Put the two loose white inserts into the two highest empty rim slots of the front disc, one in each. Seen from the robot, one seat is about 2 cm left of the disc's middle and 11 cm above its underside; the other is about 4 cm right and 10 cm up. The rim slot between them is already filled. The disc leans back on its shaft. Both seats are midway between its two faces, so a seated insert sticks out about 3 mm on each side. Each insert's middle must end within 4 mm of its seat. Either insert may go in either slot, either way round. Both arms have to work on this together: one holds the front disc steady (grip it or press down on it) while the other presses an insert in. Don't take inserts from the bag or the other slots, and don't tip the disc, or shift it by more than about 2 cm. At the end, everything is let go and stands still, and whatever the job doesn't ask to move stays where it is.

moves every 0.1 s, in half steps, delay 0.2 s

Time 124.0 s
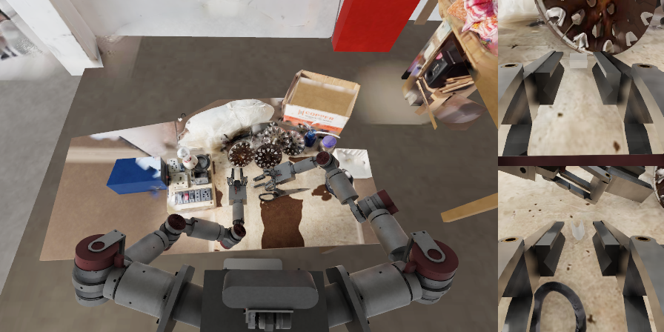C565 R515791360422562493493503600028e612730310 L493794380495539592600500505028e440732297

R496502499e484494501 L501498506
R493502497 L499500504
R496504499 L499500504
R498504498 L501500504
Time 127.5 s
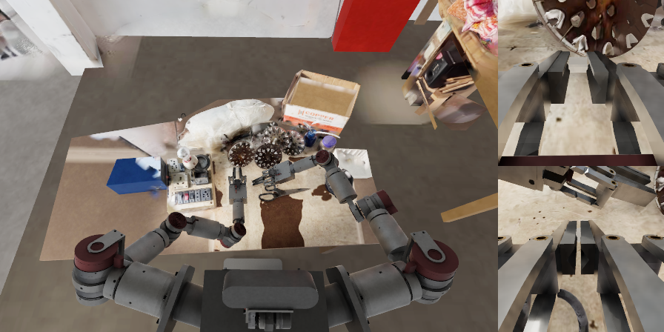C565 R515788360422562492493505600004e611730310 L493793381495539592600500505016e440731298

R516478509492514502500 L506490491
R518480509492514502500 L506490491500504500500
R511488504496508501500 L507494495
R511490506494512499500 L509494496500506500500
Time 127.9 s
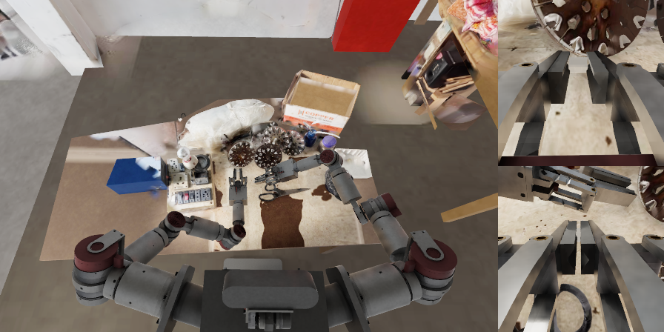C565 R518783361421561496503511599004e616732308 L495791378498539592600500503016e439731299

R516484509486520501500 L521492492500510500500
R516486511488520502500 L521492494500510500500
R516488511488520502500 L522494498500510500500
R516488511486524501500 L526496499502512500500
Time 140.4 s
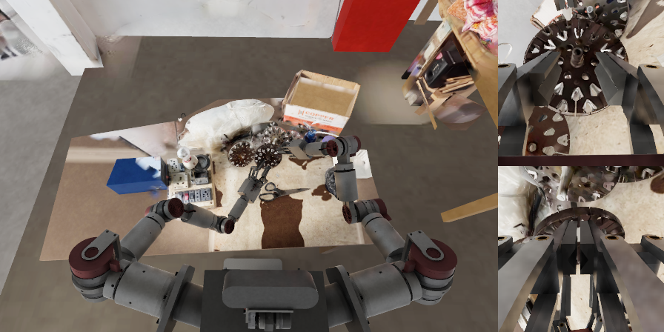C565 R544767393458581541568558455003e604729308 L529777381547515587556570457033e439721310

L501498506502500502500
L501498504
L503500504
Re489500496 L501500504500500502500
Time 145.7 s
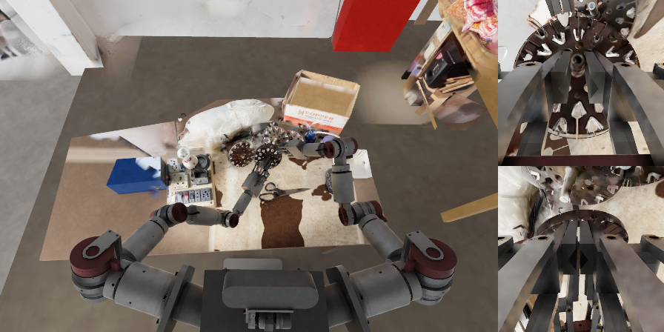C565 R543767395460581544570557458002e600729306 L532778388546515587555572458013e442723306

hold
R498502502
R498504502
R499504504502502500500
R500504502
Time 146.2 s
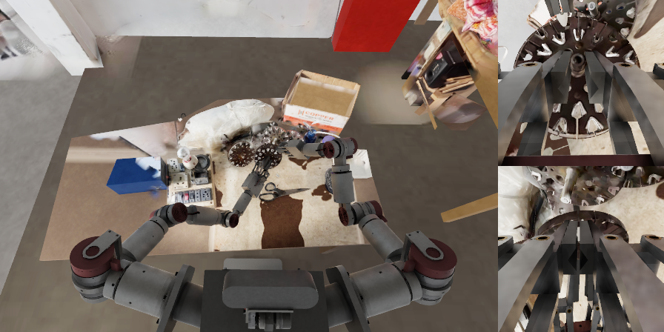C565 R543767395460581544570558458002e600729306 L532778388546515587555572458013e442723306

hold
R500504500
R498504502
R498504502500502500500
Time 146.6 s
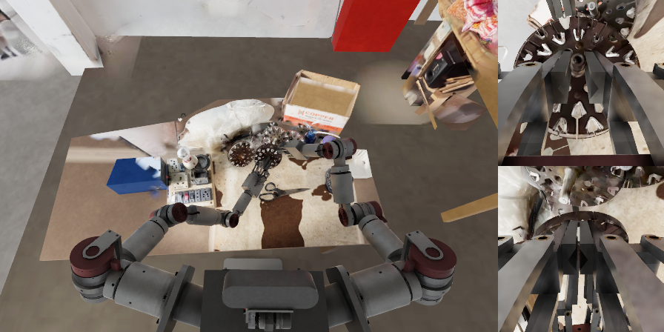C565 R543768395460580545570558458002e600729305 L532778388546515587555572458013e442723306

R498504502
hold
hold
hold
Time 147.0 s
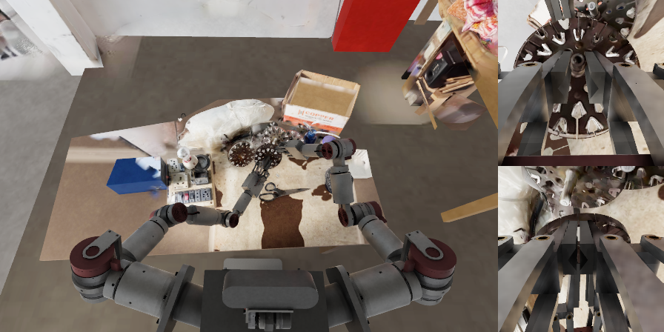C565 R543769396461580545570558458002e600729305 L532778388546515587555572458013e442723306

hold
hold
R500500500500500498514
R500500500500500498511
R500500500500500500508
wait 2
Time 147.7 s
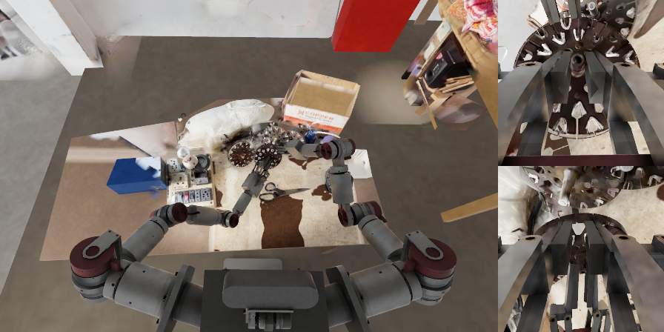C565 R543769396461580545570557458013e600729305 L532778388546515587555572458013e442723306

hold
R500500498500500500495
R497500496500500500495
R497500494500500500495
R497500494500500500495
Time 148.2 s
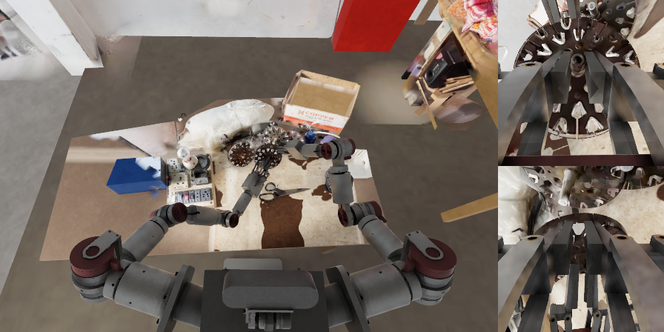C565 R543769396461580545570557458009e600729305 L532778388546515587555572458013e442723306

R497500496
R497500496
R497500494
R495500495
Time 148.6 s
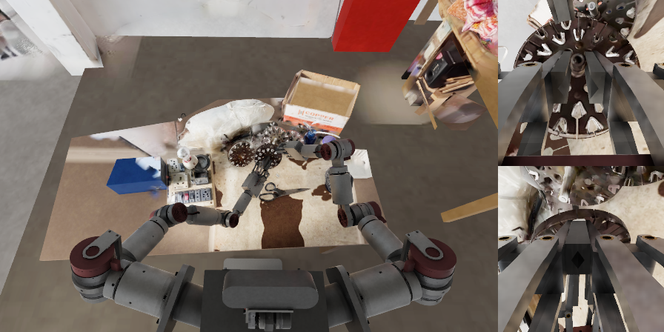C565 R542769395461580545570557458000e600730305 L532778388546515587555572458013e442723306

R497500496500500500506
R498500500
R498502502
R498502502
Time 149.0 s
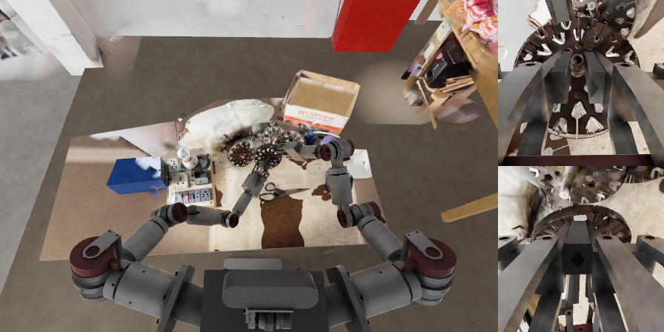C565 R541769394461580545570557458000e599730304 L532778388546515587555572458013e442723306

R498502502
R499504504
hold
hold
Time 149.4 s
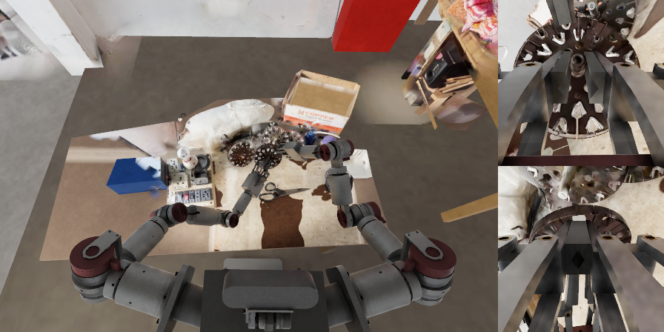C565 R541770395461581545570557457000e599730304 L532778388546515587555572458013e442723306

hold
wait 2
R504492491502498500500
R508486480506496499500
R510488476506496497500
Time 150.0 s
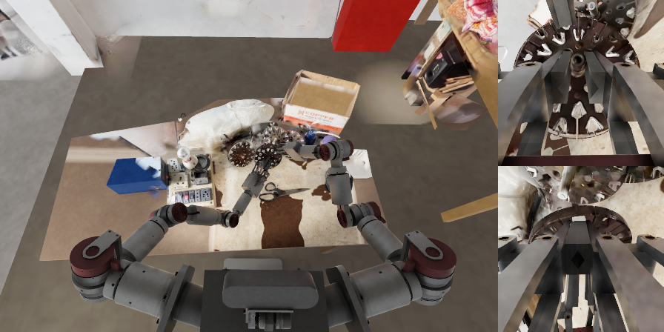C565 R541769395461580545570558458000e599730304 L532778388546515587555572458013e442723306

R510492476
R510496476511492496526
R510502476519486494526
R511510471517486493519
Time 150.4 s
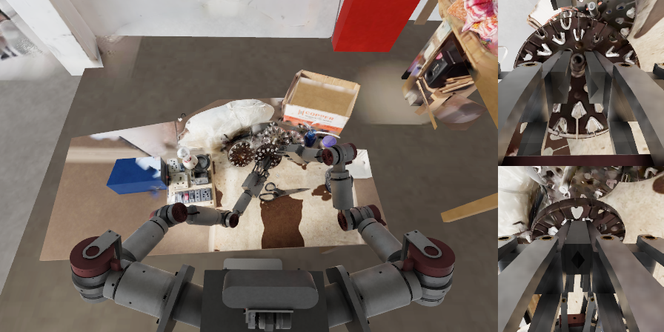C565 R543767390461579548573558463004e601733301 L532778388546515587555572458013e442723306

R511514473519486492500
R511516475525484491500
R510518480517488493500
R510518480517488493500
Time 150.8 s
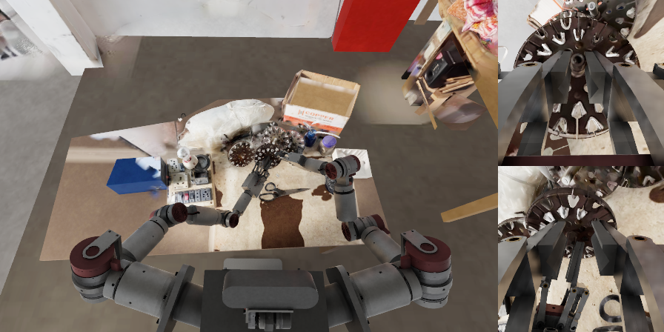C565 R544767386459573555579558481025e606741293 L532778388546515587555572458013e442723306

R508516480523482491500
R511518482515488493500
R511518482517488493500
R508516480523484491500
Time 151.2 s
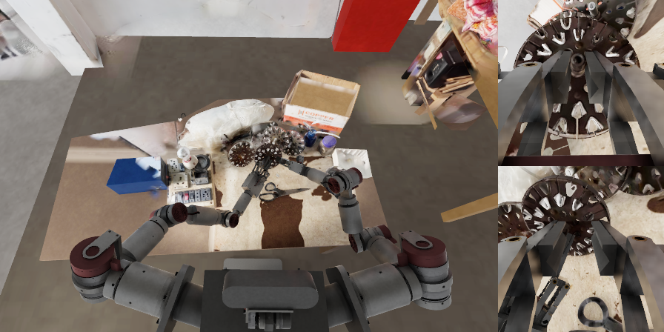C565 R546771381457567561584555499025e615747283 L532778388546515587555572458013e442723306

R510520480515488493500
R511516482517488493500
R510516478522484489500
R510518480517488493500
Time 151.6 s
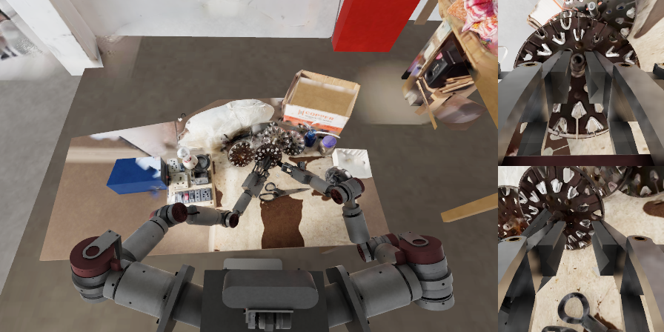C565 R547772379454560565585550514025e622750276 L532778388546515587555572458013e442723306

R511516482517486493500
R510514480523482491500
R511516484517488493500
R513518481517488493500
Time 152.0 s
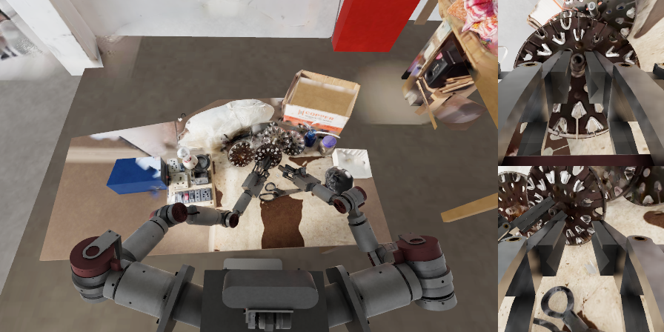C565 R548774375450552569586541531025e632752269 L532778388546515587555572458013e442723306

R510516478523484491500
R511516482517488493500
R511516482517488493500
R508516480522484489500
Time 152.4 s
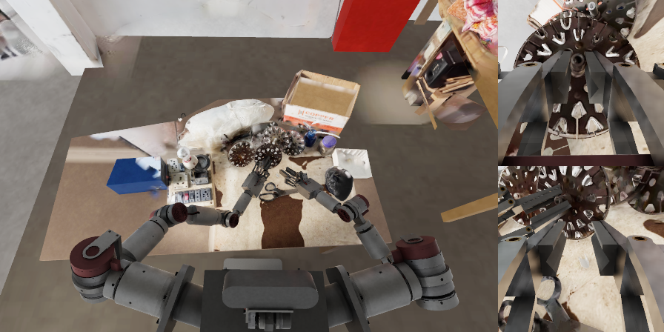C565 R550776371445545571584531545025e643751264 L532778388546515587555572458013e442723306

R511518484517488493500
R508516488515488493500
R506520489519486492500
R506518491519486492500
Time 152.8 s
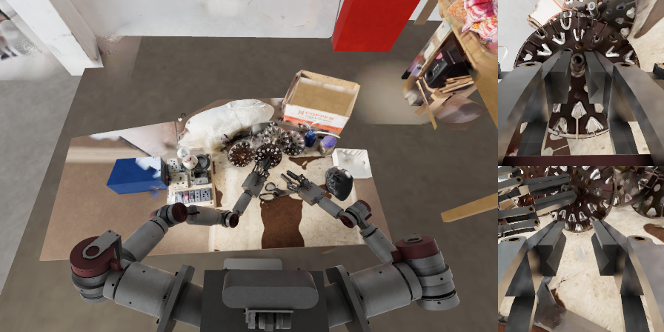C565 R551780367440538570579518558025e653747263 L532778388546515587555572458013e442723306

R503516495513490493500
R498516502511492496500
R494514503509494496500
R496512503507494496500
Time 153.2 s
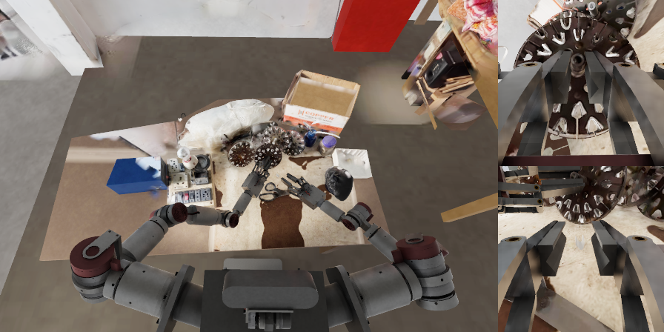C565 R551783365436533569575509565025e659745265 L532778388546515587555572458013e442723306

R496512501508494498500
R498510502507496496500
R496508501506496497500
R496508501
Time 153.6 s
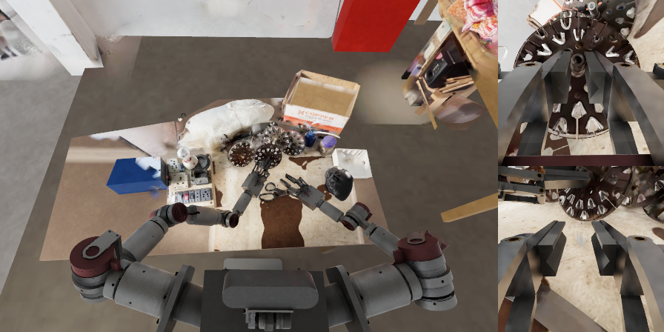C565 R550786366434530569573503569025e661743269 L532778388546515587555572458013e442723306

R497506505
R495504505
R495504505
R496504503
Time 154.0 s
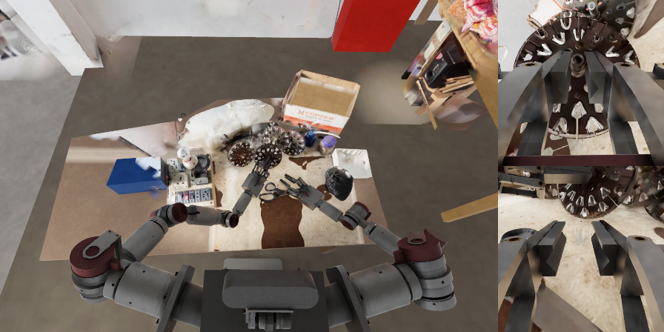C565 R550788367433530568572501570025e661743271 L532778388546515587555572458013e442723306

R496504503
R496504503
R496502503
R496502503
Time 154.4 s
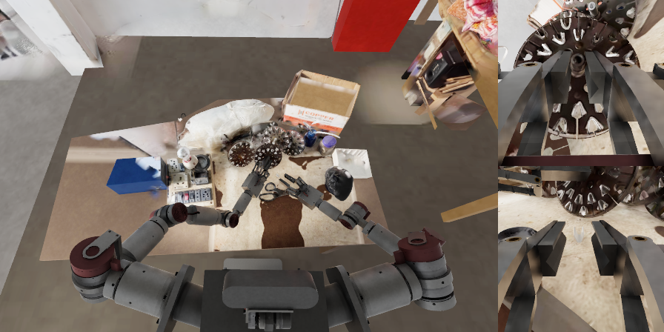C565 R549788367433530568572501570025e660743272 L532778388546515587555572458013e442723306

R496504503502500500500
R496504501
R496504501
R498504500
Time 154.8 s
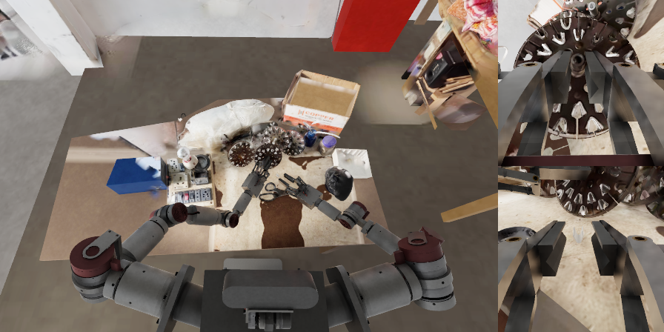C565 R549789368434530569572501569025e659743272 L532778388546515587555572458013e442723306

R498504502
R496502503
R496502503
hold
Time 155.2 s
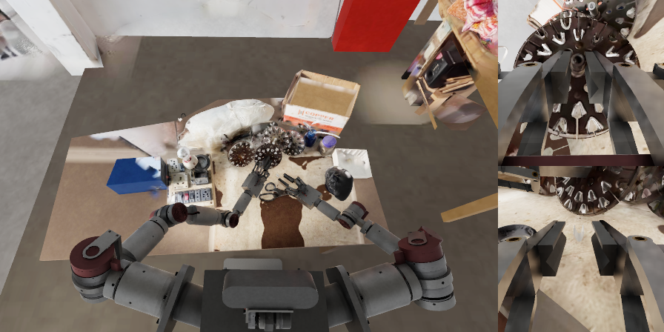C565 R548790368434530569572500570025e659744272 L532778388546515587555572458013e442723306

hold
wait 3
R496502503502498500500
R493504505
R493504507502500498500
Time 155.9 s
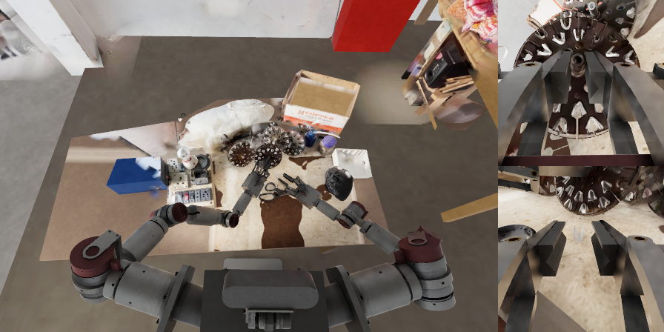C565 R548790368433530568572500570025e658744273 L532778388546515587555572458013e442723306

R493504505502500498500
R494504503
R497504505502500498500
R495502505
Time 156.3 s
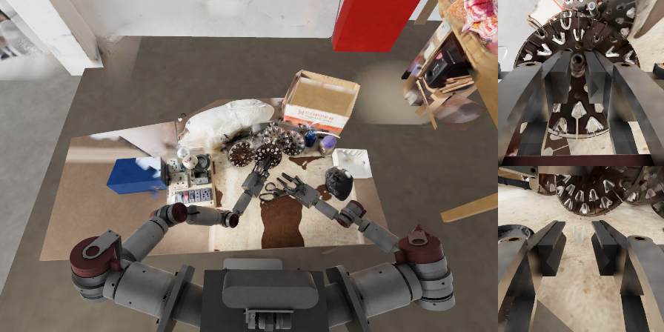C565 R547791369433529568571499570025e657744274 L532778388546515587555572458013e442723306

R494502501
R496502503502498500500
R496502503
R497502505
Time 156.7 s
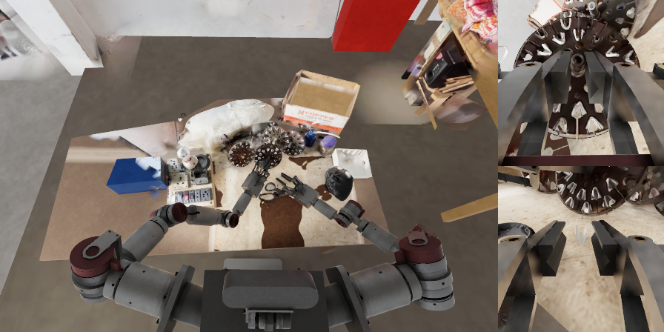C565 R546792370433529568571498570025e656745275 L532778388546515587555572458013e442723306

R498502502502500498500
R496502503
R496502503
R496502503
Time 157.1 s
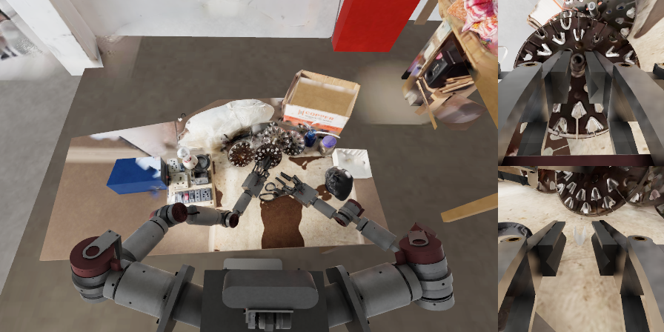C565 R545792371433529568571496571025e655744276 L532778388546515587555572458013e442723306

R496502503
R496502503502500498500
R496502503
hold
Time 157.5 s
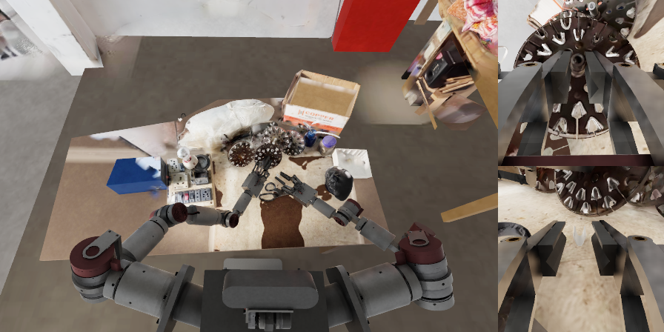C565 R544792371433529568570495571025e654745276 L532778388546515587555572458013e442723306

R500500500500500500495
R500502500500500500495
R500502500500500500491
R500500502500500500491
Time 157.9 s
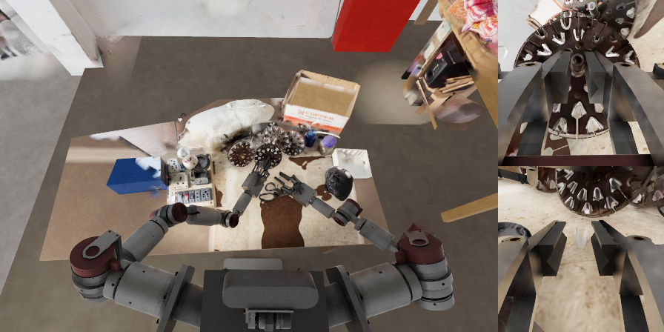C565 R544793372433529569571495571023e654745276 L532778388546515587555572458013e442723306

R500500500500500500491
R500500500500500500495
hold
hold
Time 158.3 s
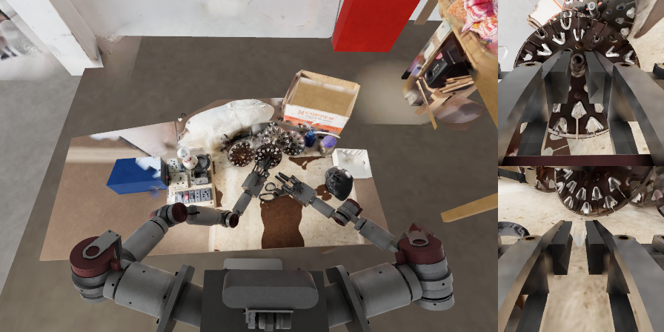C565 R544793372434529569571495571011e654745276 L532778388546515587555572458013e442723306

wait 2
R500500500500500500495
R500500500500500500495
R500500500500500500495
hold
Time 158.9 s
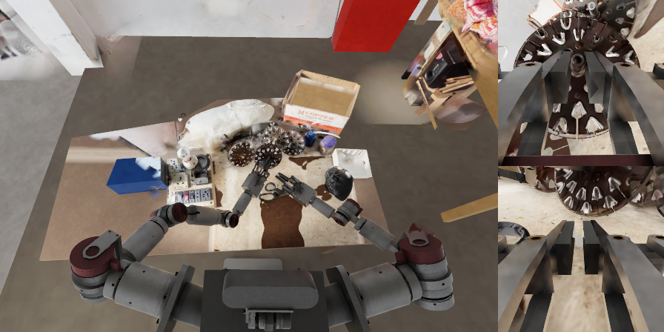C565 R544793372434529569571495571005e654745276 L532778388546515587555572458013e442723306

hold
hold
R500500500502500500506
hold
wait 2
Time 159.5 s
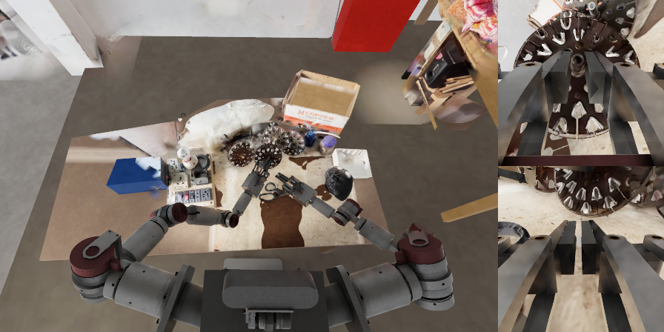C565 R544793372434529569571494571005e654745276 L532778388546515587555572458013e442723306

hold
R506490497
R511478494498502502500
R515476491
R517478491
R514478497494506503500
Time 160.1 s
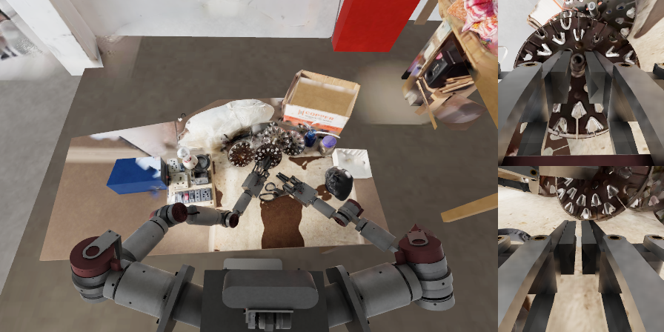C565 R545790371434529569571495570005e655745275 L532778388546515587555572458013e442723306

R513476504489510506500
R513476504489512506500
R513476502489512508500
R507488496493506505500
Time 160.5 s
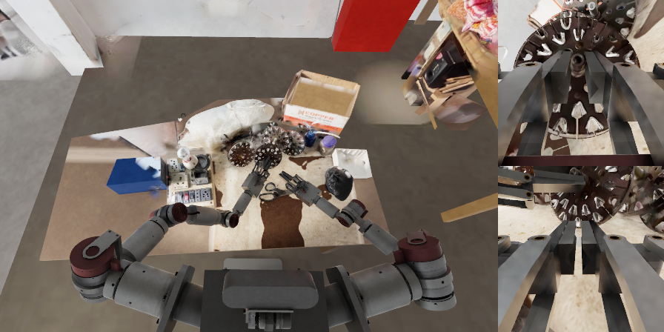C565 R548784371437531571575501566005e655746270 L532778388546515587555572458013e442723306

R505488503491510506500
R507480513486516511500
R504482509484516513500
R503482514484516511500
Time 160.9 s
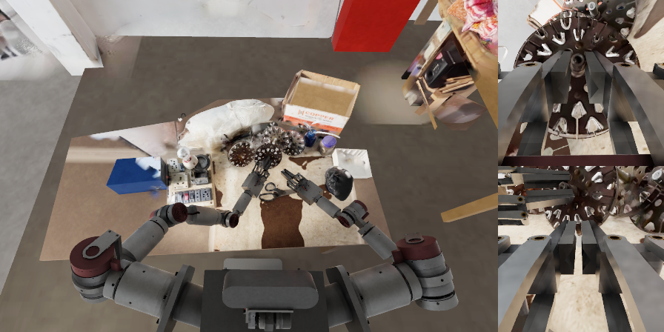C565 R550781372440532574579509560005e652748265 L532778388546515587555572458013e442723306

R503480516482520514500
R500484512486516511500
R500486512486516511500
R501482518482518514500
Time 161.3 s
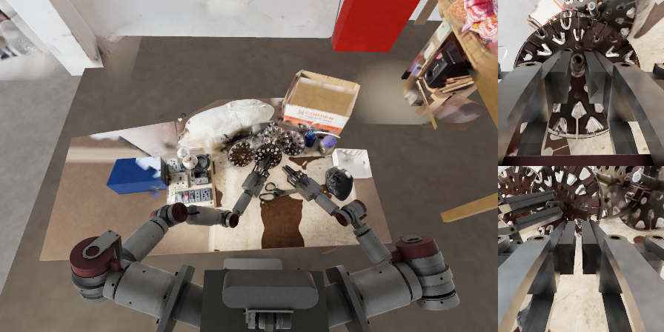C565 R551777375447536577585522548006e641751260 L532778388546515587555572458013e442723306

R498484513486514511500
R501482514486516511500
R503480518482520514500
R499482515486516513500
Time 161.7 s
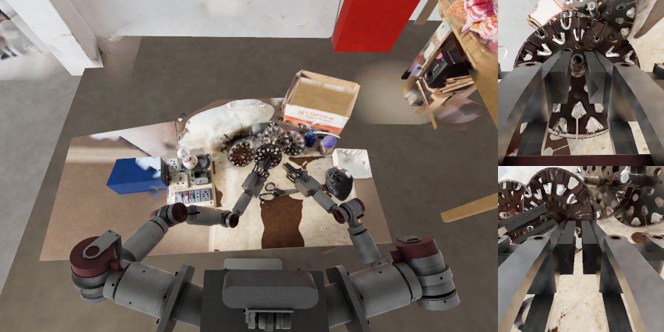C565 R552774378453541578587534535006e631753258 L532778388546515587555572458013e442723306

R499480515486514513500
R501480518484518513500
R499480516488516511500
R497480515485514509500
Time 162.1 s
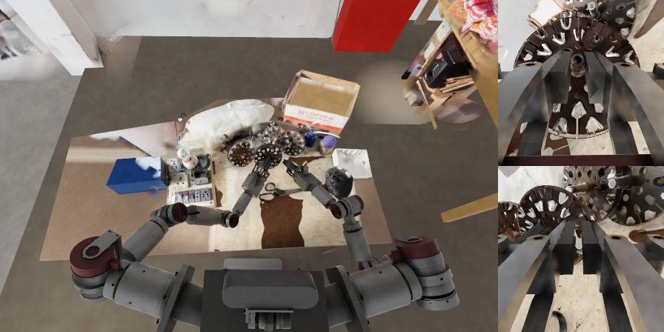C565 R552771382459546579587545519006e619753260 L532778388546515587555572458013e442723306

R500478518484516511500
R498476519486516511500
R495478517487514507500
R493476518485514505500e465482550
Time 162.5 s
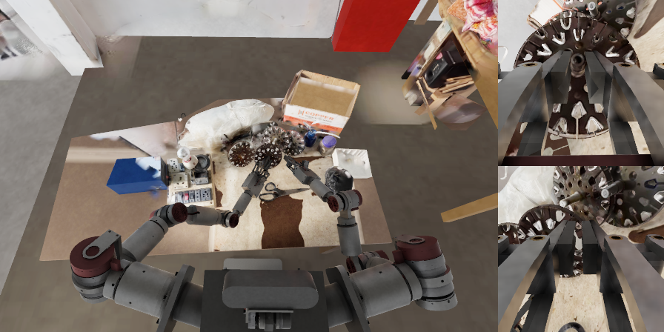C565 R553767385465552578585553503006e608751265 L532778388546515587555572458013e442723306

R491474518485514505500e471478561
R495478515492510502500
R488480513493504495500
R482484512490502490500e485476558
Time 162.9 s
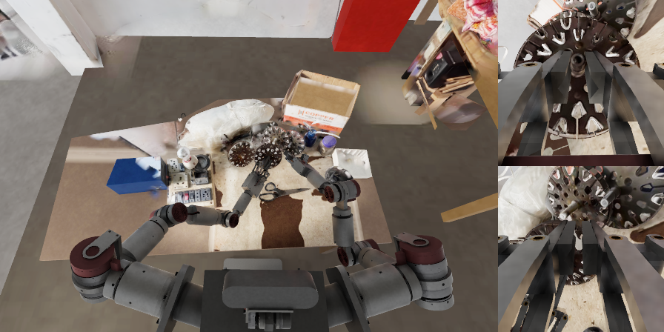C565 R553762389471558576582556489006e600747274 L532778388546515587555572458013e442723306

R479476516492502489500e487470568
R481474518493500487500
R488482513496500493500
R481484506500496488500
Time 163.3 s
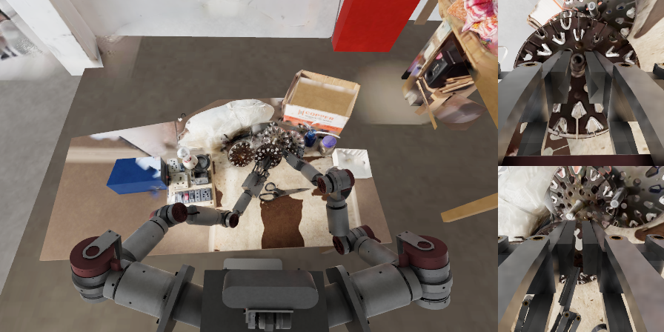C565 R549760390476566571585549483007e596742284 L532778388546515587555572458013e442723306

R476492503498490480500e499474545
R470488504500488478500e500470551
R479488506501486475500
R474490501503484475500
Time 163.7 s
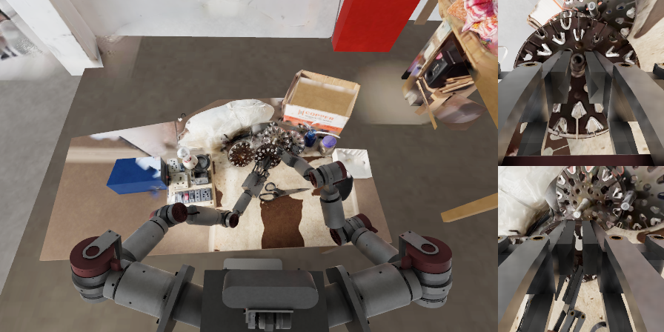C565 R543758391481570569592537488007e593737292 L532778388546515587555572458013e442723306

R478492500502488481500
R477494498502486481500
R473496497504484477500e495478525
R477496498504488481500e498482523
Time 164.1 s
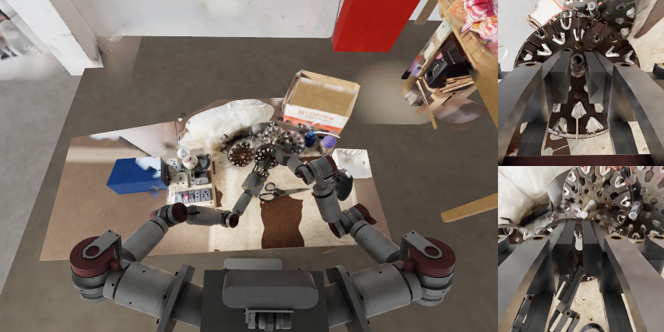C565 R540757391485572568597524497007e591733297 L532778388546515587555572458013e442723306

R480494502504486481500
R478496500504484477500
R479496498502488481500
R480496500503488483500
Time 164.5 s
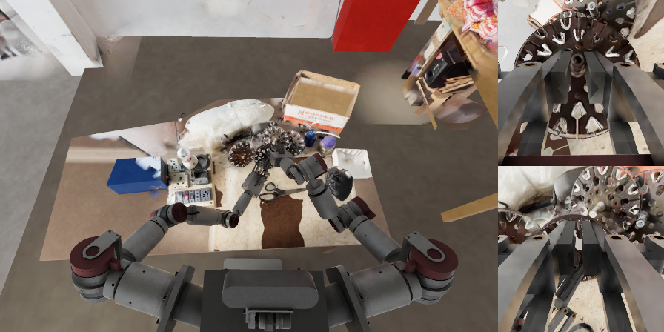C565 R535757391489572568599506509007e589729301 L532778388546515587555572458013e442723306

R480500502502486481500
R478500502502486481500
R484498501502492489500
R489502504503494493500
